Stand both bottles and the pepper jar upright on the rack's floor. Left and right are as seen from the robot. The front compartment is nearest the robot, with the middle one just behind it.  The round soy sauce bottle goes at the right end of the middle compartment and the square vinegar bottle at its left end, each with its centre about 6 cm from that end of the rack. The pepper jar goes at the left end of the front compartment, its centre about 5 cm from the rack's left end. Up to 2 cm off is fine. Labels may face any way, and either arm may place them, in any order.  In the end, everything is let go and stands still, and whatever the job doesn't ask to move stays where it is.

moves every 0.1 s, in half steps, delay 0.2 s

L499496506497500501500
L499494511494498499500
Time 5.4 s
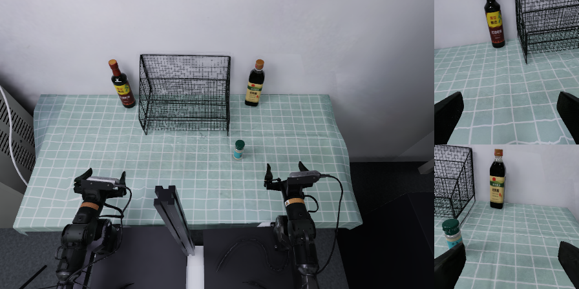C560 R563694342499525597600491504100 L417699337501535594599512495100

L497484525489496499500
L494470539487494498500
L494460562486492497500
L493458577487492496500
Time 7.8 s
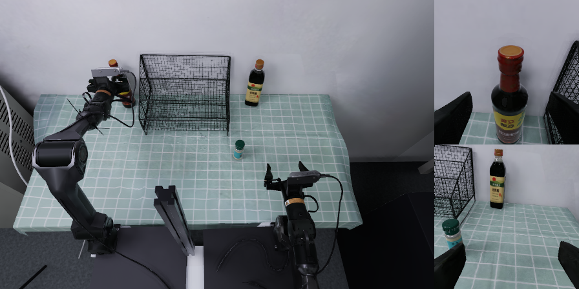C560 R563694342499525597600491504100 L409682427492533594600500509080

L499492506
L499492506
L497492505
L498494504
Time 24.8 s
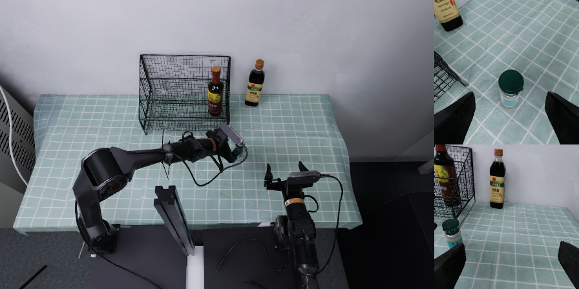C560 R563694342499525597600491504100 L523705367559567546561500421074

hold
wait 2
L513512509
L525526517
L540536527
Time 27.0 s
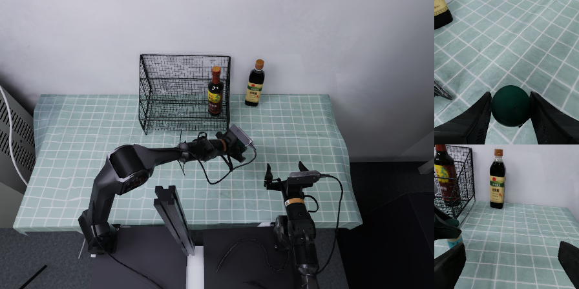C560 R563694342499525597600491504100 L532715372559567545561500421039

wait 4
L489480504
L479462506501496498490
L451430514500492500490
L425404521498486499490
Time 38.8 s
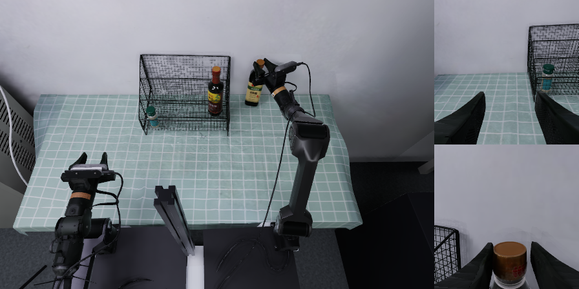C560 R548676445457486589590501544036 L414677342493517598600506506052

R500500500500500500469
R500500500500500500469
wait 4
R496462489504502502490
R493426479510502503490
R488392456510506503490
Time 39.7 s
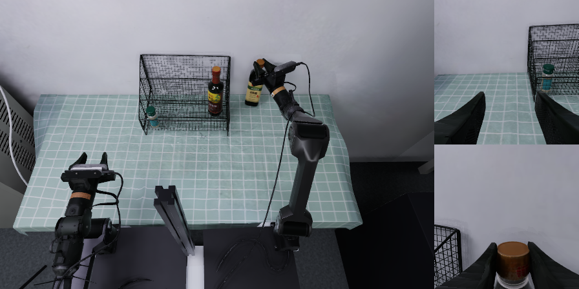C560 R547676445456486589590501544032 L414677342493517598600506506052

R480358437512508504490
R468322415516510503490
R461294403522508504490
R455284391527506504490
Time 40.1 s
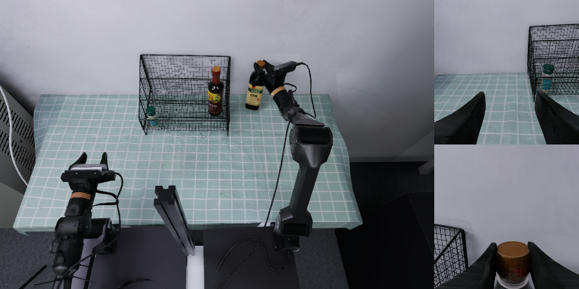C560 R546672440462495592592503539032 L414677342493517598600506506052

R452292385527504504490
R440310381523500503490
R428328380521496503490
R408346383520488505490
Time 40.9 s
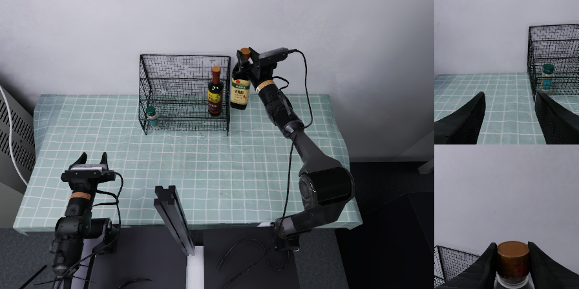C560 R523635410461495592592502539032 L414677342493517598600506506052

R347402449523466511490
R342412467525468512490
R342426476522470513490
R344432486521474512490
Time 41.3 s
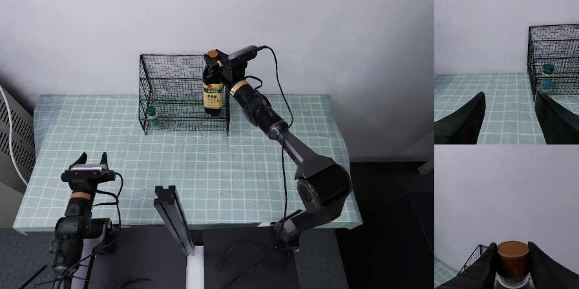C560 R497632402445495583583503555032 L414677342493517598600506506052

R347434489521476512490
R357430492522480513490
R366426492522482515490
R392420489521486517490
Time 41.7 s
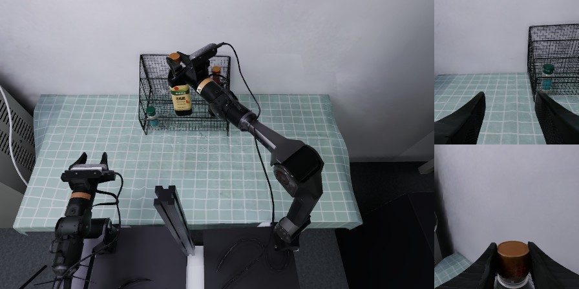C560 R468636403433497574574503567032 L414677342493517598600506506052

R415416487521490517490
R449412486522494520490
R472406484522496520490
R496400485522498520490
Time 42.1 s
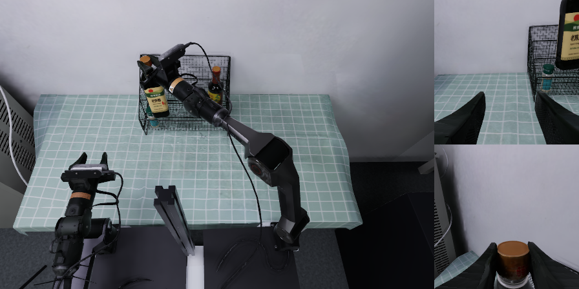C560 R447640404427499568568502573032 L414677342493517598600506506052

R510402485522500520490
R516402486522500520490
R517400484522500520490
R517400484522500520490
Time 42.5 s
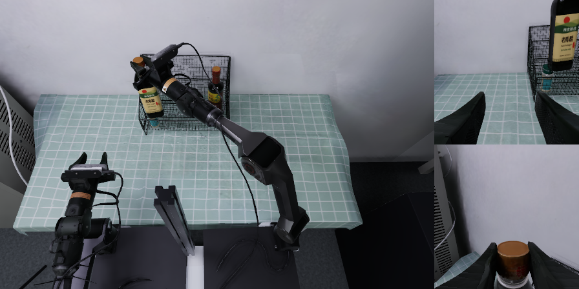C560 R443640404426498567567503574032 L414677342493517598600506506052

R517400484522500520490
R516408486521500517490
R515422487517500515490
R512444488513500511490
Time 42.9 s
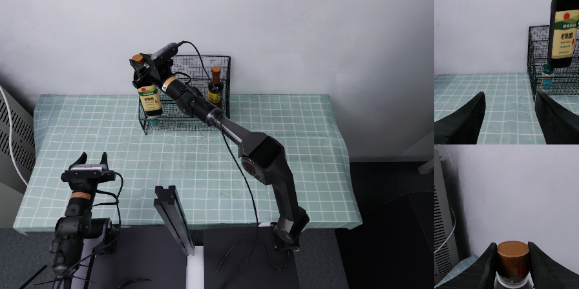C560 R443637403426495567567502574032 L414677342493517598600506506052

R508470493506500505490
R503494499
R498510504
R496514503
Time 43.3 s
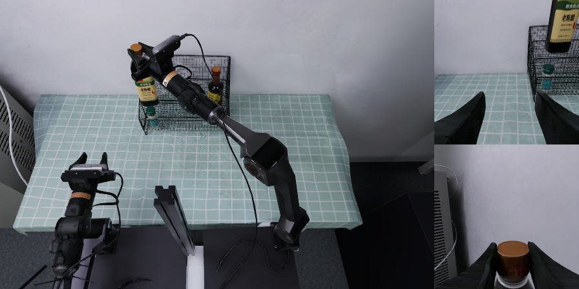C560 R445627402426485566567501575032 L414677342493517598600506506052

R496512503
R495512520496502498490
R491512536496504498490
R488514556497506496490
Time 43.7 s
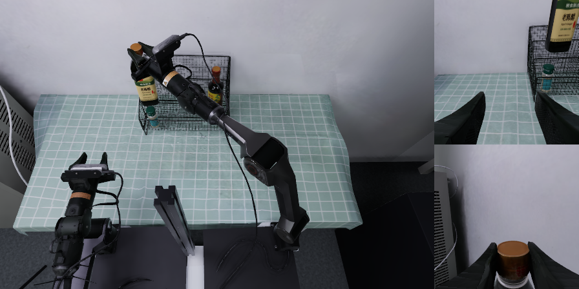C560 R445626402426485566567501575032 L414677342493517598600506506052

R491520573495508496490
R499526584494510495490
R503530584494510495490
R508532571494510495490
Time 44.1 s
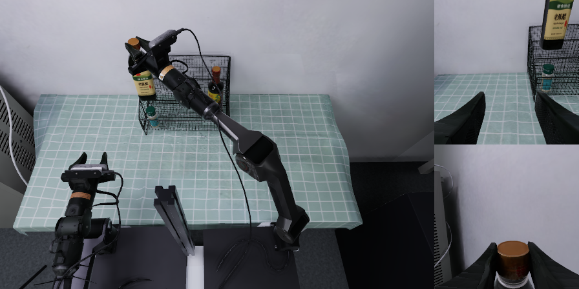C560 R443627407427485567568501574032 L414677342493517598600506506052

R508530557494508495490
R507530541495506496490
R506530528
R505530516
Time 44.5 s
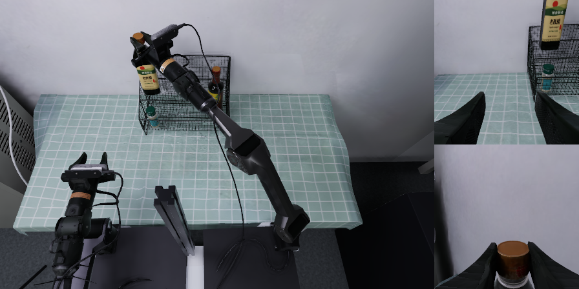C560 R443631420431488571572501570032 L414677342493517598600506506052

R504528511
R504530506
R505522504
R506522501
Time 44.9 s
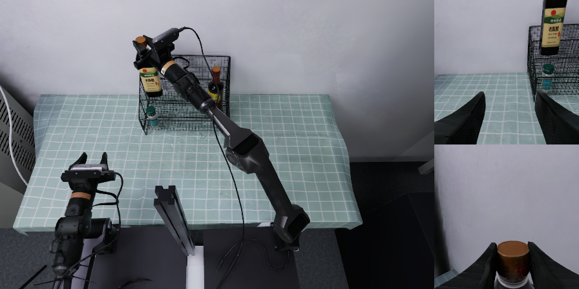C560 R443638423432491572573501569032 L414677342493517598600506506052

R509522500
R509544500
R508564502
R507582504
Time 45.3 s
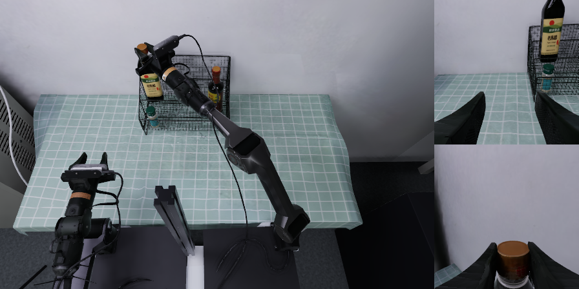C560 R443645423431492572572501569032 L414677342493517598600506506052

R507592504
R507582504
R506574505
R506556505
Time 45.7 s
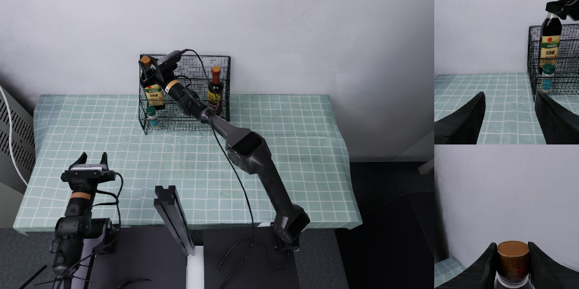C560 R443658422431491572572501569032 L414677342493517598600506506052

R506542505
R506522505
R506514505
R506514505
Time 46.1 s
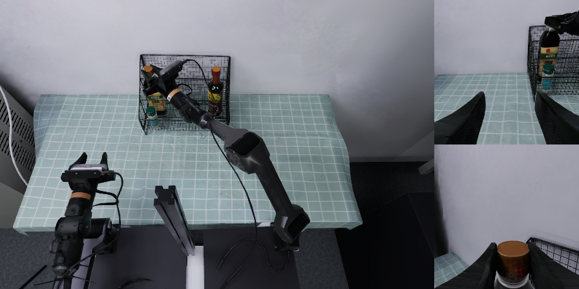C560 R443666422431489572572501569032 L414677342493517598600506506052

R506514505
R506514505
R505514507
R505514507
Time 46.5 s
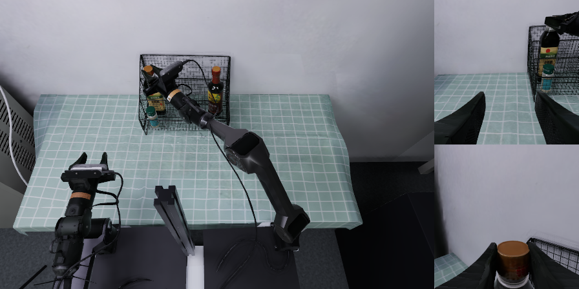C560 R443666422431489572572501569032 L414677342493517598600506506052

R505514504
R505512504
R503512504
R501512503
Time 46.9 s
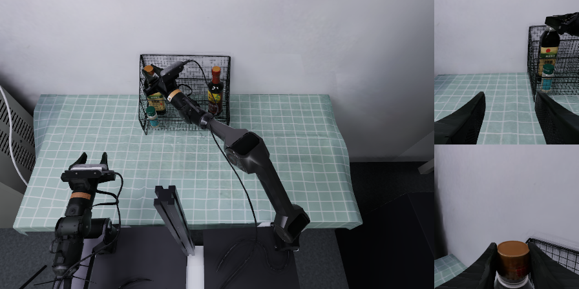C560 R444666422432488572572501569032 L414677342493517598600506506052

R501510503
R501510503
R501510503
R501510503
R501508503
R501508503
R501508503
R501508503
R501508503
R501508503
R501506503
R501506503
R499506502
R499506502
R499508502498502499529
R499510502499502497529
R506510492499500497524
R509510478496498500505
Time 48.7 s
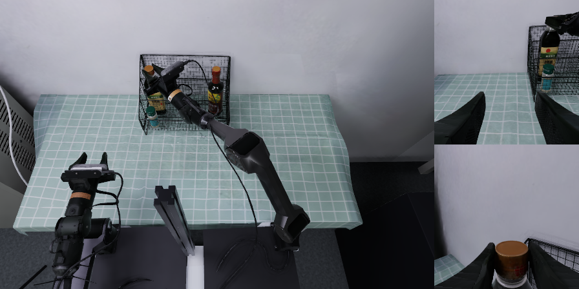C560 R445666423432488573573500568046 L414677342493517598600506506052

R523510453
R535512437
R554494417495498502500
R566476403495496502500
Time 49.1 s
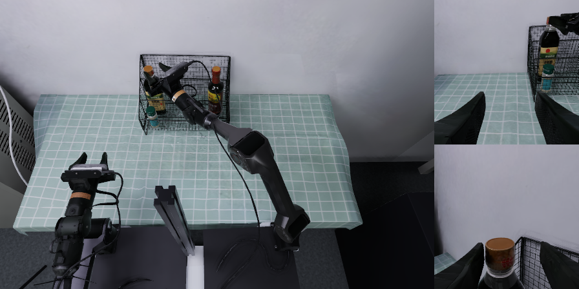C560 R449665420433488574574499567060 L414677342493517598600506506052

R572444395494496499500
R572424395490496497500
R568426398488496496500
R566446401485496495500
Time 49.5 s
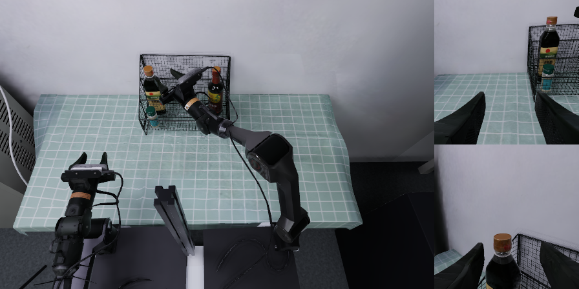C560 R462657406433489574574499567060 L414677342493517598600506506052

R556478414484496492500
R545498426484496492500
R526514448484496492500
R514522462485496495500
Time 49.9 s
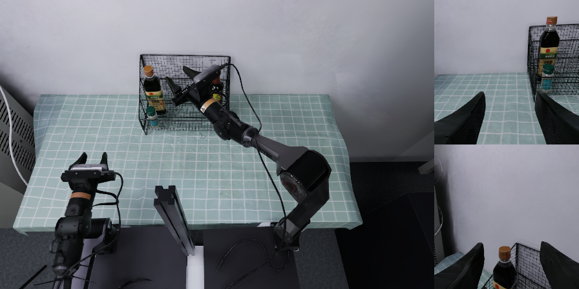C560 R475642392433490574574499567060 L414677342493517598600506506052

R500528478487496496500
R494532486488496496500
R489532490488496496500
R488532492488496496500
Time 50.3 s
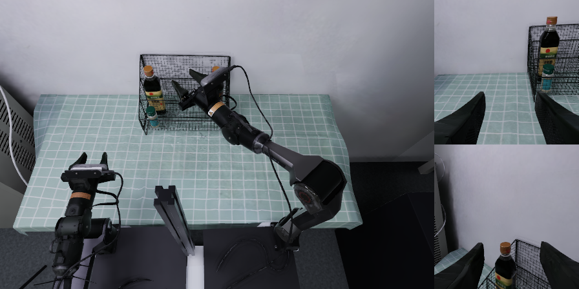C560 R479640387433492574574499567060 L414677342493517598600506506052

R488530492489496499500
R488528492489496499500
R488524492492496498500
R491518496494498499500
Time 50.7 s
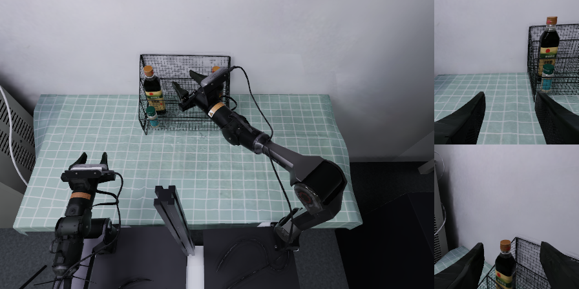C560 R479641387433494574574500567060 L414677342493517598600506506052

R493510496
R495506497
R497504501
R499504502
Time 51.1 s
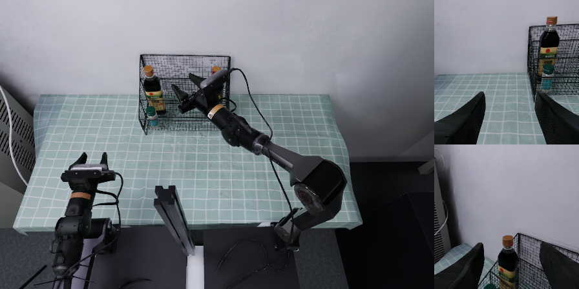C560 R479643386432496573573501568060 L414677342493517598600506506052

R499504502
hold
hold
hold
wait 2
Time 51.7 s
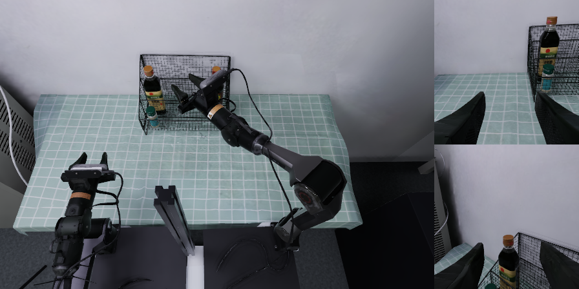C560 R478643386432496573573502568060 L414677342493517598600506506052

hold
hold
hold
hold
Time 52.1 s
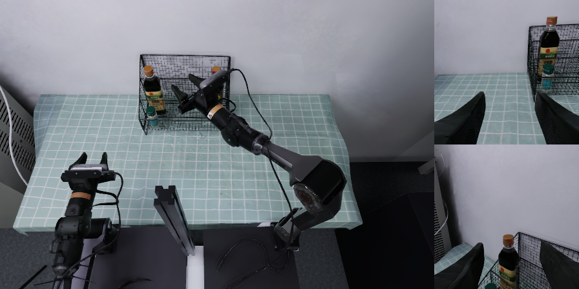C560 R478644386432496573573502568060 L414677342493517598600506506052

hold
hold
hold
hold
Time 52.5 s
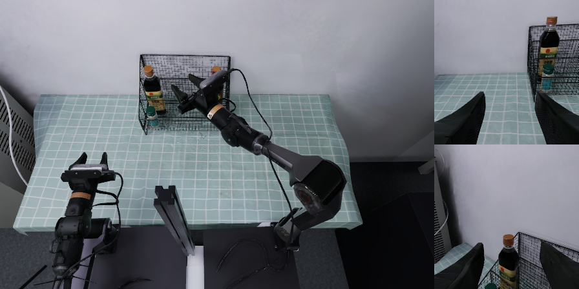C560 R478644386432496573573502568060 L414677342493517598600506506052

hold
hold
hold
hold
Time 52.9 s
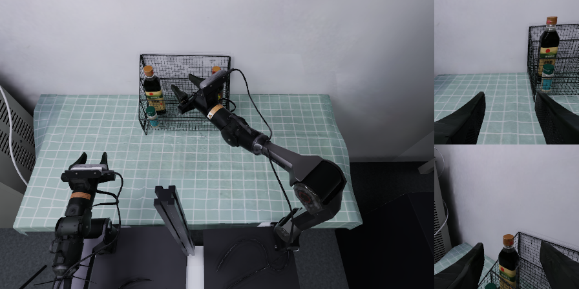C560 R478644386432497573573502568060 L414677342493517598600506506052

done
